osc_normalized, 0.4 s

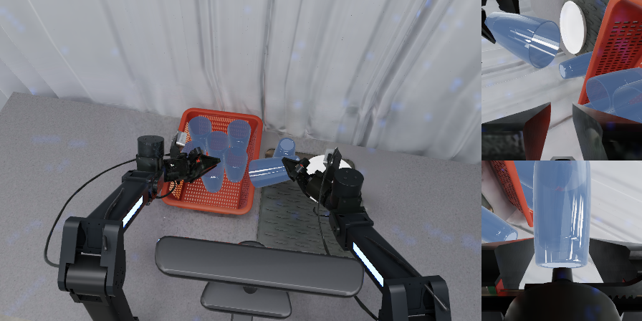R 447 -81 259, 70 64 -33, -4 50 87, 62. L 449 117 234, 47 -79 -39, -4 43 -90, 23. Camera 2 22 1048, 49 3 -87, 10 -100 2

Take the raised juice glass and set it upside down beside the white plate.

[0.093, -0.038, -0.098, -0.466, -0.043, 0.040, 0.50, 0.069, 0.098, -0.095, 0.438, 0.033, 0.052, 0.45]
